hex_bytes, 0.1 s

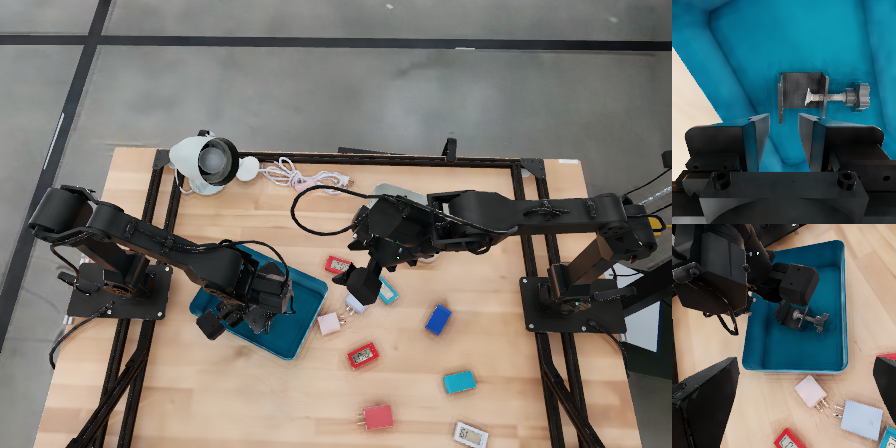R 18 752 279, -69 72 3, 35 30 89, 72. L -185 954 253, 1 100 -1, 74 0 67, 25. Camera 1039, 0 91 42, 100 0 0

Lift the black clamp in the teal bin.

8018048038008008001838057FF866800800800B06
